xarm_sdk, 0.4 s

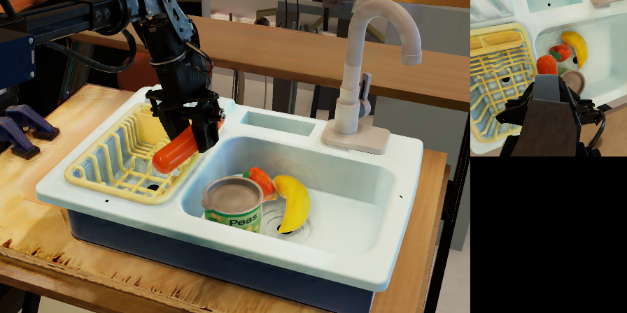R 351 -45 127, 1 -29 -96, -20 -94 28, 25. Camera -172 -312 513, 76 31 -58, 38 -92 0
arm.set_servo_cartesian([351.1, -45.3, 126.6, 163.8, -3.9, -11.0])
arm.set_gripper_position(420)

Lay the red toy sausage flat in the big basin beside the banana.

arm.set_servo_cartesian([357.9, -112.0, 129.1, 166.4, -3.3, -8.0])
arm.set_gripper_position(315)
